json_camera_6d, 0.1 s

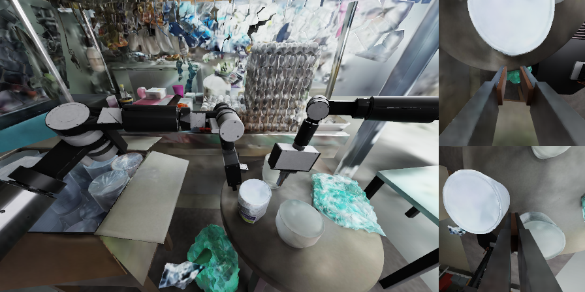R 233 141 578, -15 83 54, 99 8 15, 0. L 56 150 566, 16 82 55, 8 55 -83, 17. Base. Camera 450, 0 -83 -55
{"right": {"position": [0.233, 0.141, 0.578], "rotation": [-0.080, -0.552, 0.830, 0.985, 0.083, 0.150], "gripper": 0.000}, "left": {"position": [0.056, 0.150, 0.566], "rotation": [0.984, -0.174, -0.021, 0.080, 0.549, -0.832], "gripper": 0.017}, "base": [0.000, 0.000, 0.000]}

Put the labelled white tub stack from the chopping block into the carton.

{"right": {"position": [0.233, 0.146, 0.583], "rotation": [-0.081, -0.553, 0.829, 0.985, 0.083, 0.152], "gripper": 0.000}, "left": {"position": [0.056, 0.155, 0.571], "rotation": [0.985, -0.173, -0.021, 0.079, 0.549, -0.832], "gripper": 0.016}, "base": [0.000, 0.000, 0.000]}
